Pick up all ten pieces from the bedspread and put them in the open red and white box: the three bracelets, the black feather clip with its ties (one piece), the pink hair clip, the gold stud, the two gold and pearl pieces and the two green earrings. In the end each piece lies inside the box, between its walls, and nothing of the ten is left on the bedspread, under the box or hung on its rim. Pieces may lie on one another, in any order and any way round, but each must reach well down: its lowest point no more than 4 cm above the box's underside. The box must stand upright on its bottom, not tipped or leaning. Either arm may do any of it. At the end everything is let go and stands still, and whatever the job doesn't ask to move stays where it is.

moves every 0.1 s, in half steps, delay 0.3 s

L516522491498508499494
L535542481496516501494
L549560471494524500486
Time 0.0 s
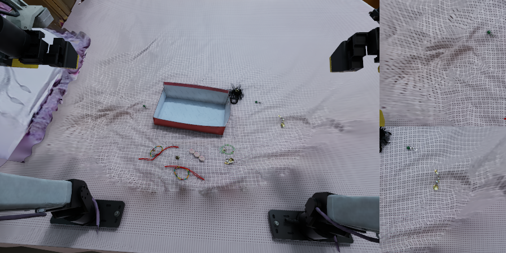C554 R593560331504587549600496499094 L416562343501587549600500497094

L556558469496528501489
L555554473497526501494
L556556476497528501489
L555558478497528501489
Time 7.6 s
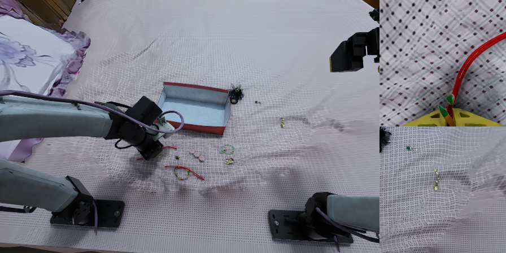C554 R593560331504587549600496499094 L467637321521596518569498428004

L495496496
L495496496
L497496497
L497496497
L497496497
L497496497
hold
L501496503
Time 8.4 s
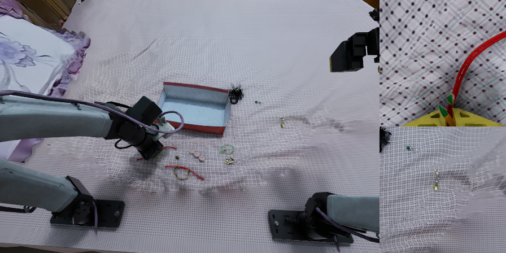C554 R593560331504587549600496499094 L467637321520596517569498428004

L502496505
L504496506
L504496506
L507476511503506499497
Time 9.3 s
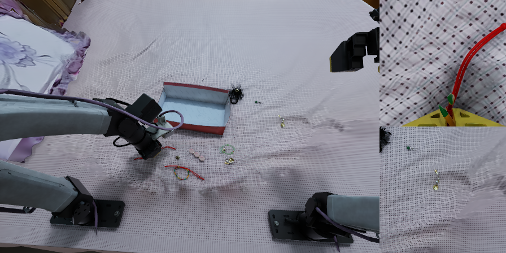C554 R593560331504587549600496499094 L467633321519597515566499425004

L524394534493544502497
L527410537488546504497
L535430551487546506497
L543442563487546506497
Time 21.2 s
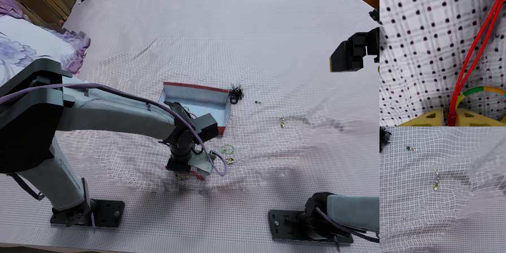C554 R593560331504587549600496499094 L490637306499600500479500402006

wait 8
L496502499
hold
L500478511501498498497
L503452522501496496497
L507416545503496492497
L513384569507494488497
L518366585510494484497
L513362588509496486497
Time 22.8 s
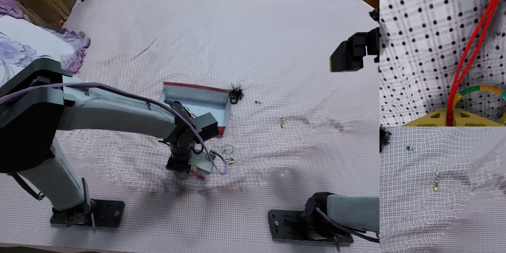C554 R593560331504587549600496499094 L490635307498600499480499402004

L509364591509498488497
L504374593507498492497
L503394597505498498497
L501410596502498501497
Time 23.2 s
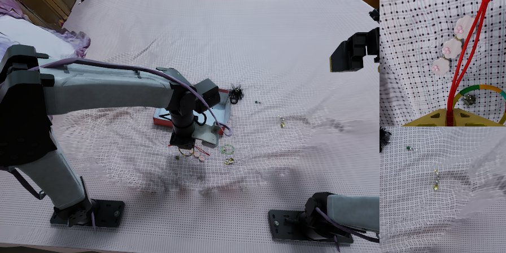C554 R593560331504587549600496499094 L495619321506600505485505401004

L498430587501498503497
L495444579
L494454570499500502497
L492464544
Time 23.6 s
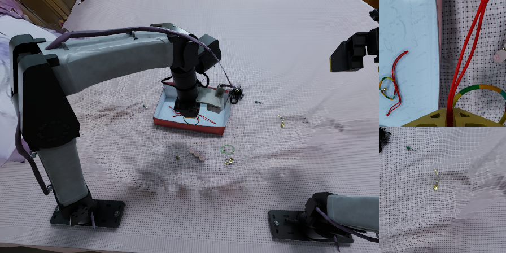C554 R593560331504587549600496499094 L499604340510599510489511401004

L493486542499500502497
L495504543
L501514560500498500497
L498536557499496502497
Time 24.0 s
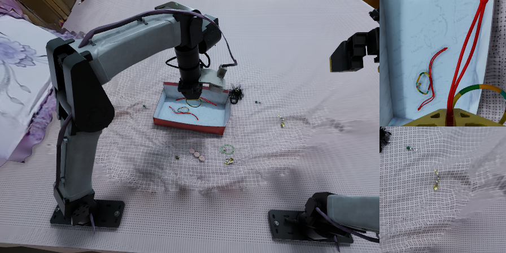C554 R593560331504587549600496499094 L500601352509599510491511401004

L496548541497496503497
L498554529497498503497
L504528523
L502534518500498500497
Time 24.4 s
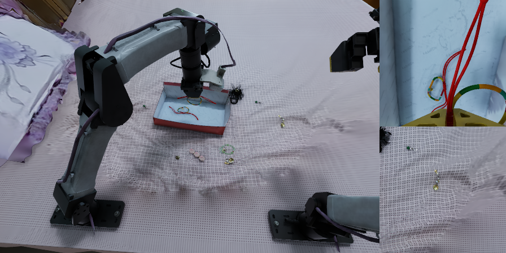C554 R593560331504587549600496499094 L501608361506600508493508401004

L499534515497496501497
L498542512
L497544509495496502497
L497528508
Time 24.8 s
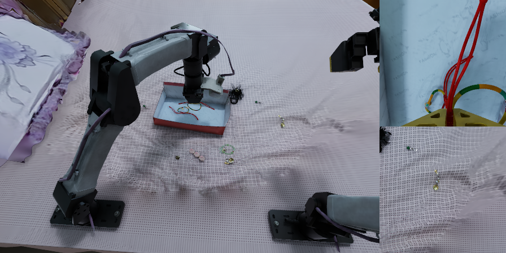C554 R593560331504587549600496499094 L501618363503600504493505400004

L498514510500496500497
L499506508501496498497
L498504506500496500497
L496508505498494499497
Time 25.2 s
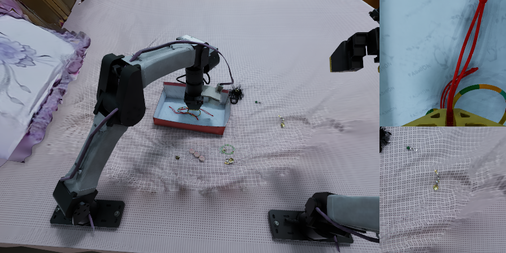C554 R593560331504587549600496499094 L501626363500600501493501400004

L496508505497494501497
L496506505
L496502505500496500497
L498492506
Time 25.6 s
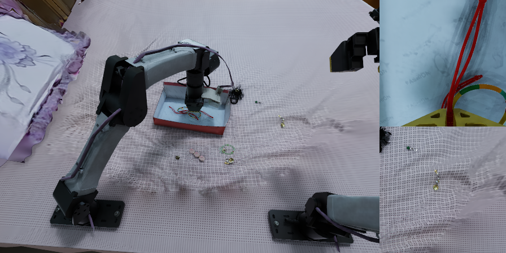C554 R593560331504587549600496499094 L501630363499600499494499400004

L498488506
L498488506
L496488505
L496488505
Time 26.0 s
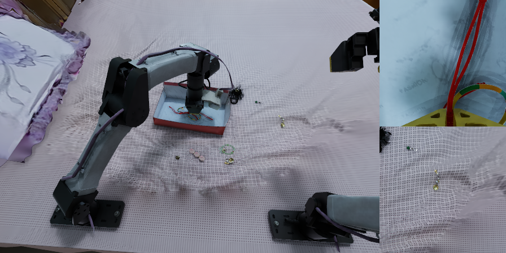C554 R593560331504587549600496499094 L501632363498600498494498400004

L496488505
L496488505
L497488503
L499488504
L499488502
L502488501
L502488501
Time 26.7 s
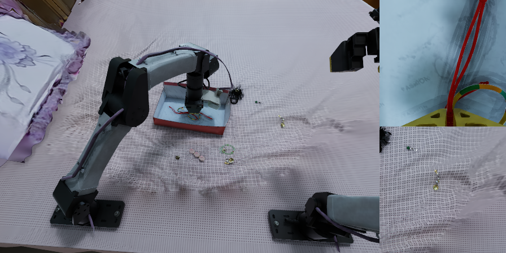C554 R593560331504587549600496499094 L501632363498600498495498400004

L502490501
L502488501
L502490501501500498514
L502488501501500498511
L501464496503500497508
L500438494504498495500
L496404482506498494500
L493376472507498492500
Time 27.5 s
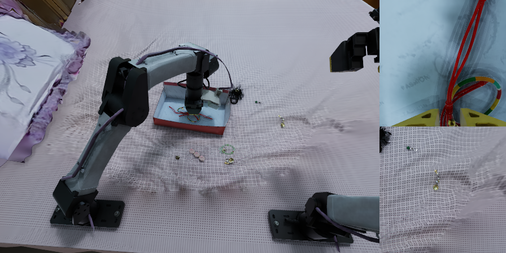C554 R593560331504587549600496499094 L500632363498600498496498400015

L485372448506498494500
L477380428
L472426409498500499504
L471470398494500504500
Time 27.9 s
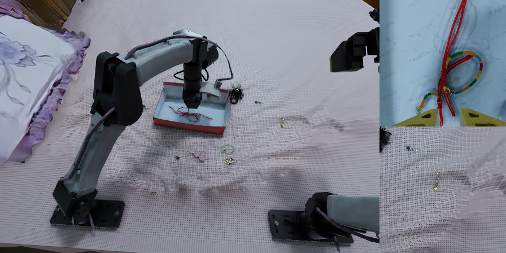C554 R593560331504587549600496499094 L499619362501600502497502400014

L474502408494500504500
L482524421497498501506
L487534429501498498506
L488536434
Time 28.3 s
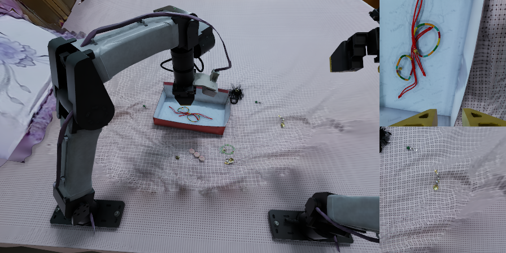C554 R593560331504587549600496499094 L493604348501600502498502400017

L493542438504498495505
L494548440504498495505
L495554443
L496556447501498496505
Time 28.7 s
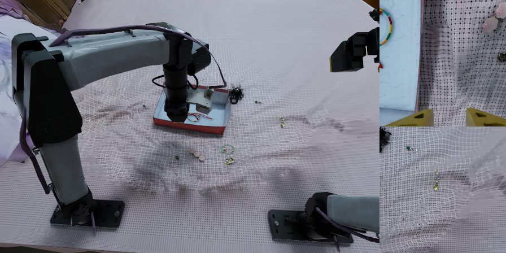C554 R593560331504587549600496499094 L488608335499600499498499400024

L499552455501498496505
L501546462
L503540469
L504532476
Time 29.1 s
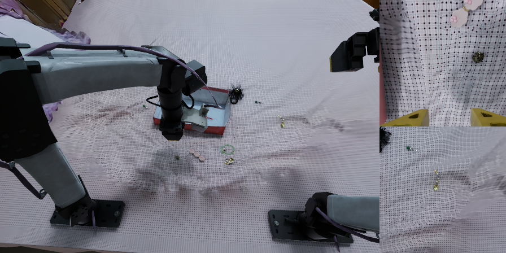C554 R593560331504587549600496499094 L485615324498600499499498400031

L505528481
L506526483501500498500
L504526482
L502524484
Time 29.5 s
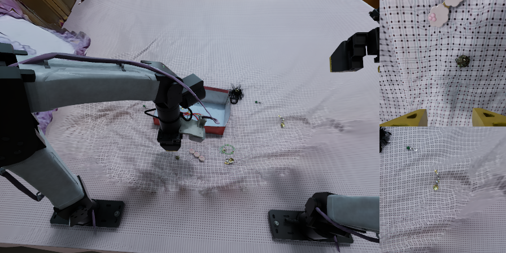C554 R593560331504587549600496499094 L483620319498600499500499400032

L498526482
L498524482
L501522481
L503518486
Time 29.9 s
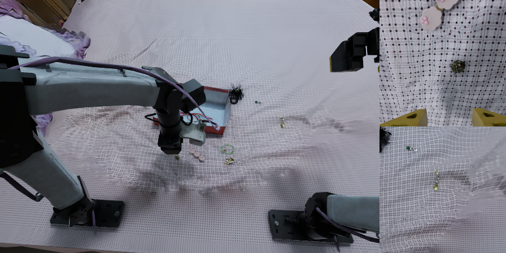C554 R593560331504587549600496499094 L483622317498600499500499400032

L502514490
L503512492
L503512492
L501512492
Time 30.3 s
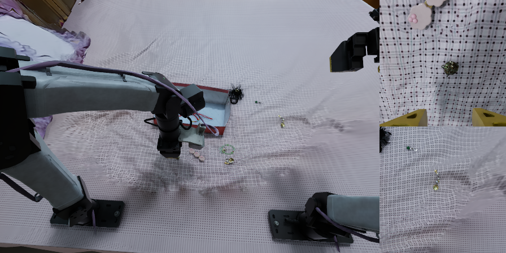C554 R593560331504587549600496499094 L483624316498600499500499400032

L501512492
L500510494
L501504496
hold
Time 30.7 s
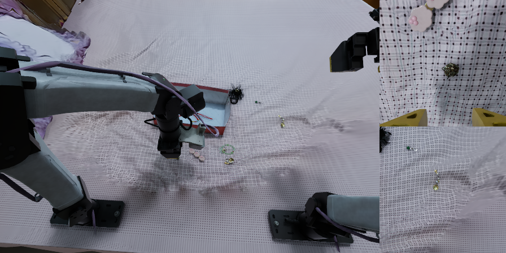C554 R593560331504587549600496499094 L483625316499600499500499400032

hold
hold
hold
L507516498
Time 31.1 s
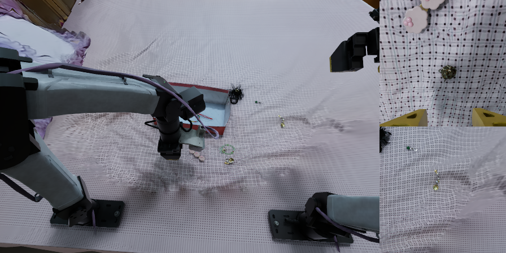C554 R593560331504587549600496499094 L483625315499600499500499400032

L513530498
L513532500
L512540502
L508544503
L506546500
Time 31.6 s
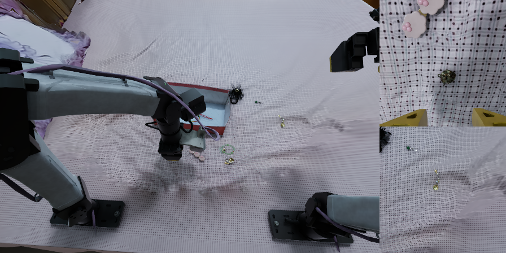C554 R593560331504587549600496499094 L484626315500600500499500400032

L504540499
L504534499
L504532501
L500534500
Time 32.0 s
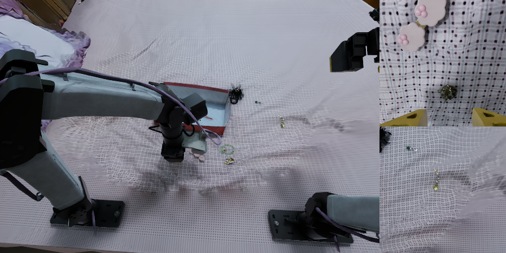C554 R593560331504587549600496499094 L485631315500600500500500400032

L498536499
L498534499496500505500
L498528499496500505500
L498522499
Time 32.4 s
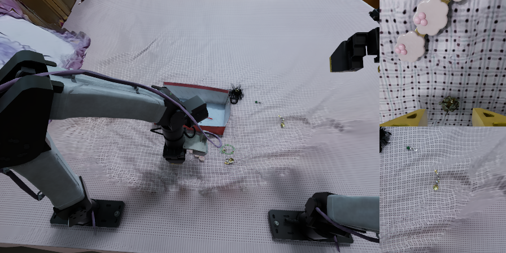C554 R593560331504587549600496499094 L486633315501600501500501400032

L496518499
L496518499496500505500
L496518499496500505500
L496514499
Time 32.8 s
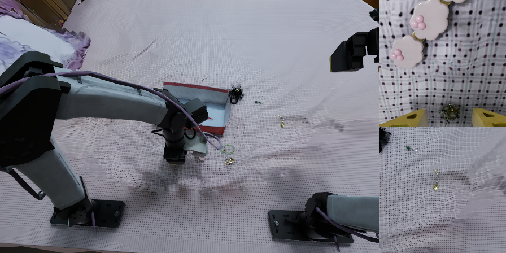C554 R593560331504587549600496499094 L486635315501600500500500400032

L498508499
hold
hold
L499502502499500502468
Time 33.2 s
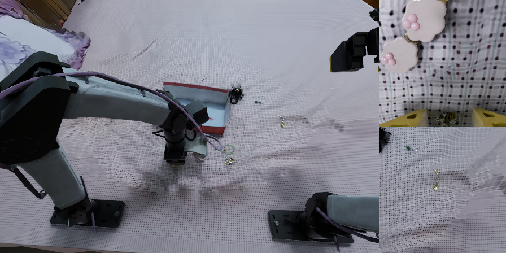C554 R593560331504587549600496499094 L486637315499600499500499400032

L499502502499500502468
L498502499499500502487
L498502499499500502488
L498502499499500502488
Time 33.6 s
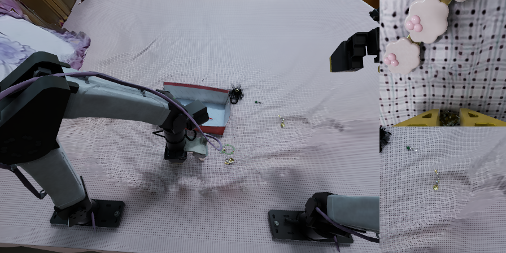C554 R593560331504587549600496499094 L486637315499600499500499400013

L498502499499500502488
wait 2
L501476504499490497490
L505452510500480494490
L513418524500466489490
L524388541504456482490
L533372557506450477490
L531370560508448477490
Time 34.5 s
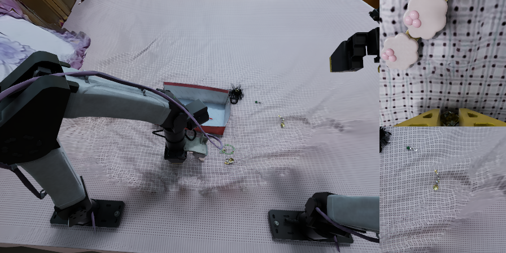C554 R593560331504587549600496499094 L486635315498600498504498400013

L534382565508448479490
L533394572507448481490
L535420574506450483490
L532446576505452487490
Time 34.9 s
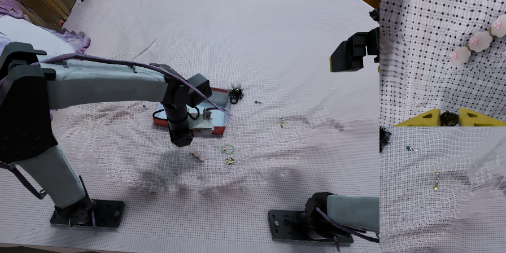C554 R593560331504587549600496499094 L492620324507600501526499404013

L524464562503462491490
L527472565506462489490
L532476576509462486490
L533478574511464487490
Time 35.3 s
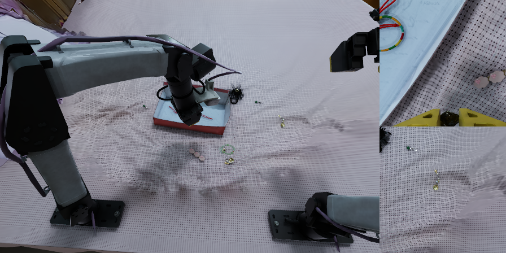C554 R593560331504587549600496499094 L499610336514599507548499412013

L533492580513462488490
L536502583516460487490
L534502581517464487490
L532514582520462486490
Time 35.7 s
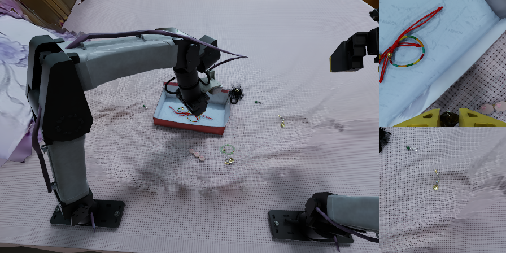C554 R593560331504587549600496499094 L504610344516598509562497421013

L533520584522460487490
L531518577522462487490
L528524574524462487490
L523520566526464486490
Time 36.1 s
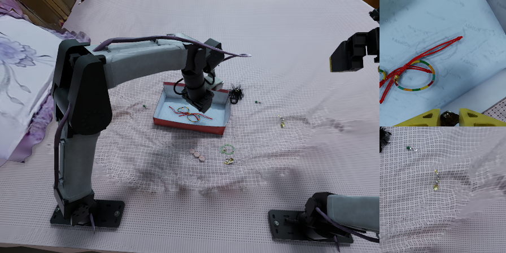C554 R593560331504587549600496499094 L508616352517598514574497433013

L520518561526468486490
L516520550523472489490
L512512543518480492490
L510510536517482494490
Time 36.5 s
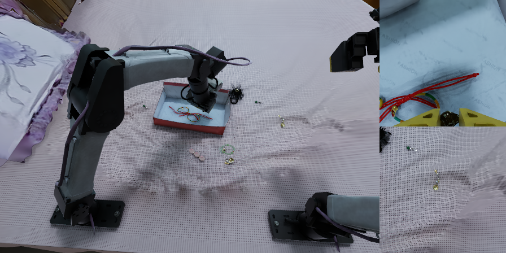C554 R593560331504587549600496499094 L512623359517596521583498445013

L508504531517484495490
L507504528515484495490
L505508527514486497490
L504508525514488497490
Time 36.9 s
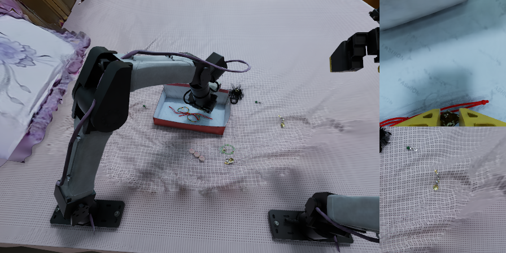C554 R593560331504587549600496499094 L513628362517595526588498453013

L504506523514488497490
L505506521514488497490
L505498521514490497490
L506494519511494498490
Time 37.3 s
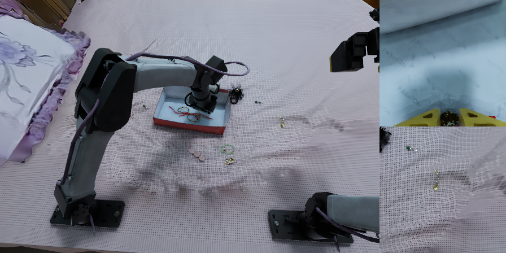C554 R593560331504587549600496499094 L514631364516594529591498458013

L505490517511496498490
L505488517511496498490
L505486517511496498490
L505486517511496498490
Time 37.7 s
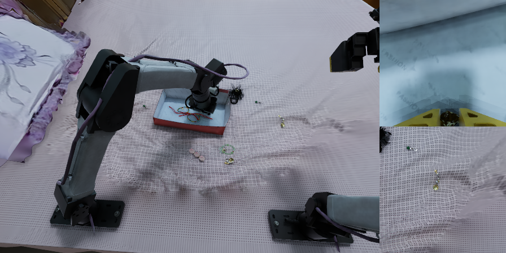C554 R593560331504587549600496499094 L514633365515594530592498460013

L504486512509498499490
L504488508507498498490
L501490504
L501492503
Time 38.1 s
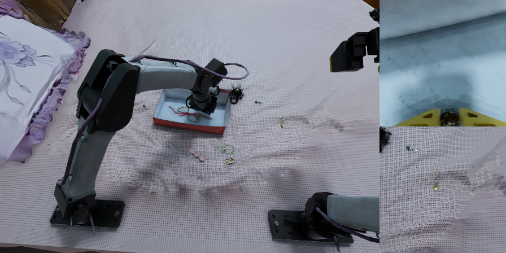C554 R593560331504587549600496499094 L514633366515593533592498461013

L500490500
L502488501
L502490501
L502490501
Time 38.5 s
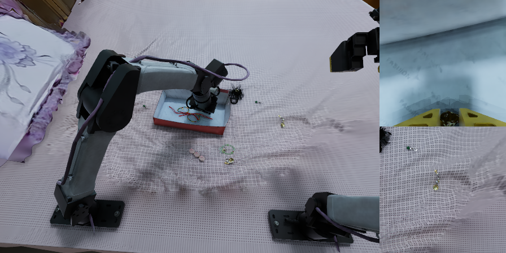C554 R593560331504587549600496499094 L514633366515593535593499462013

L502490501
L502490501
L502490501
L502490501
L502490501501500498516
L502492501501500498516
L475476504496490501513
L451460506490478503500
L420442509485464505500
L398426518481454506500
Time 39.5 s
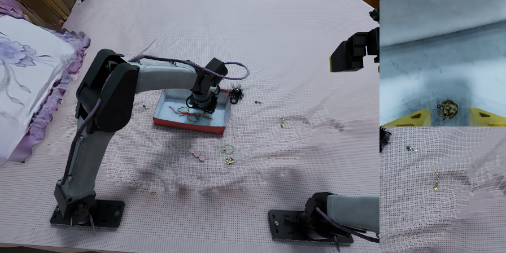C554 R593560331504587549600496499094 L514632367515592535593499462027

L382422521478448507500
L376426514474448507500
L382444502472452507500
L392456493472458507500
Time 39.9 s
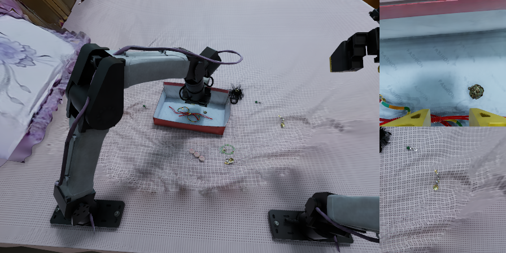C554 R593560331504587549600496499094 L505623369510594532597498478027

L407468485473464505500
L413470487474464501500
L414470490475464499500
L415470493475466497500
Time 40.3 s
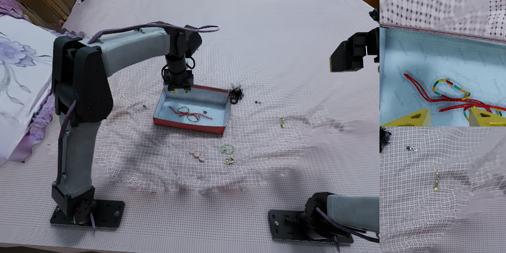C554 R593560331504587549600496499094 L488613373501597526600499502027

L411478493475466497500
L409488492475466497500
L414498490474468497500
L415514493474466495500
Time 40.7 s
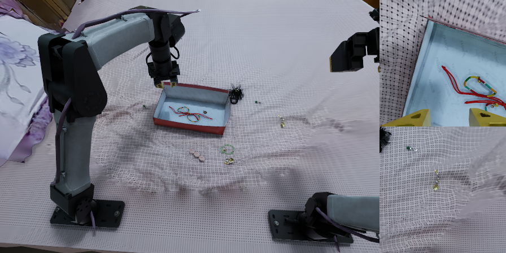C554 R593560331504587549600496499094 L476606375498598519598498520027

L418532496475466493500
L426546494475468493500
L442568490475468493500
L460582487475470493500
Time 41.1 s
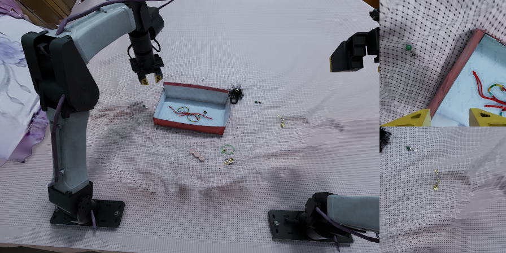C554 R593560331504587549600496499094 L462604377498599512593497538027

L476586489477474492500
L484576496481476493500
L490564498485482495500
L492564497485484495500
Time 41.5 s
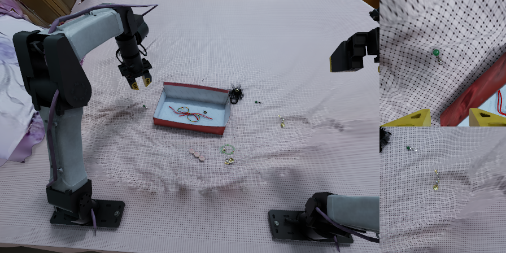C554 R593560331504587549600496499094 L452610377500600504585498552027

L494566494482486496500
L495566492482488496500
L495566492482488498500
L493564489482490498500
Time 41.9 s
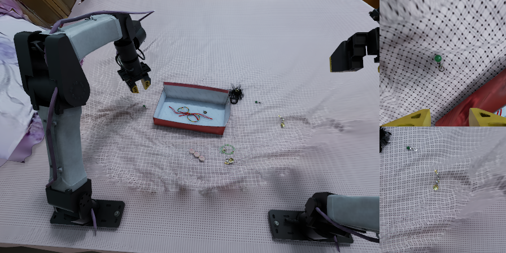C554 R593560331504587549600496499094 L451614378502600503581496559027

L493562489482490498500
L491562488482490498500
L491560488482490498500
L494554487482492498500
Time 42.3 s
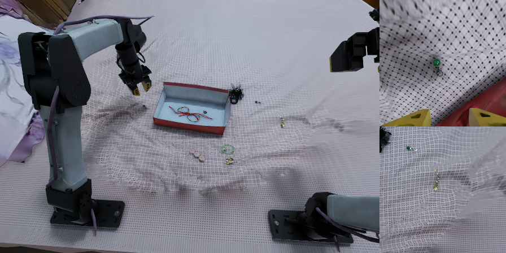C554 R593560331504587549600496499094 L451617379504600502578496563027

L495550485484494498500
L495546485484496498500
L493544485483496500500
L495540485485498501500
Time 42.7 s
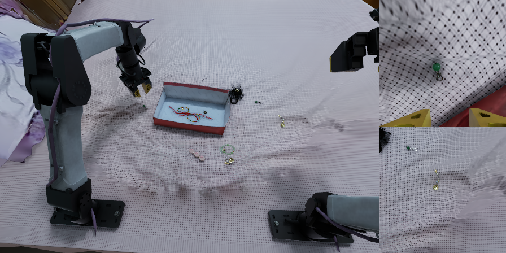C554 R593560331504587549600496499094 L451619379505600501576496565027

L493540485485498501500
L494536487485498499500
L494524487489498500500
L497510490494500500500
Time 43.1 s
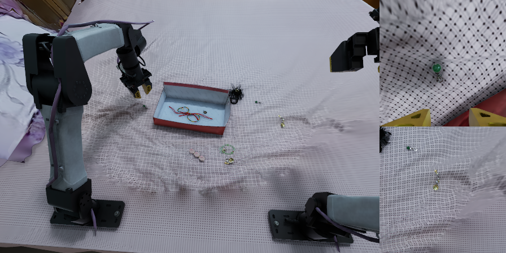C554 R593560331504587549600496499094 L451621379505600499575497566027

L501498492
L500496494
L501496496
L501496498
